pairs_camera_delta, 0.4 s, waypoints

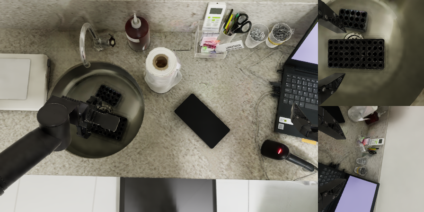R 391 -25 697, -20 -69 69, 97 -25 3, 103. L -249 53 1034, 0 17 99, -32 93 -16, 103. Camera 1072, 0 -17 -98

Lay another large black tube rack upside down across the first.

L: position x=+3 y=+12 z=+42 rotation rx=-0.5 ry=+0.0 rz=+0.0
